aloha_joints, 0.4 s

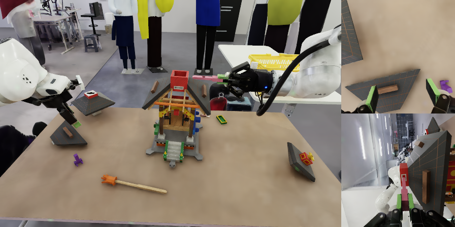R joints -2 -1 2 -132 94 94 -39, 514 -148 301, 10 100 0, 1 0 -100, 13. L joints -31 -18 36 -147 -7 148 61, 492 408 115, 26 -23 -94, -76 -65 -5, 88. Camera -101 18 577, 82 1 -57, 3 -100 2
[-0.546, -0.314, 0.621, -2.572, -0.130, 2.578, 1.070, 1.00, -0.039, -0.022, 0.029, -2.299, 1.647, 1.646, -0.688, 0.15]

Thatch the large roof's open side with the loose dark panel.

[-0.583, -0.219, 0.733, -2.540, -0.248, 2.602, 1.188, 1.00, -0.039, -0.022, 0.029, -2.299, 1.647, 1.646, -0.688, 0.00]
